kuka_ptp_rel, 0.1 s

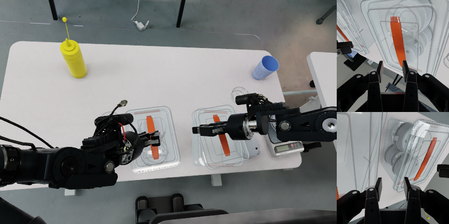R joints 98 -25 -35 102 -27 2 -4, 324 -30 189, 19 61 -77, -31 78 54, 41. L joints -89 43 42 -120 37 20 7, 306 130 192, 41 -53 -74, 11 84 -54, 40. Camera 138 200 851, 34 -18 -92, -7 -98 17

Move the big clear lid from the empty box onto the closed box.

R: PTP_REL {A1 0.07, A2 -2.63, A3 -1.43, A4 0.52, A5 -2.09, A6 0.81, A7 1.72}
R: GRIP(39.5)
L: PTP_REL {A1 1.20, A2 -2.57, A3 -2.36, A4 0.16, A5 -1.00, A6 1.64, A7 1.66}
L: GRIP(39.8)
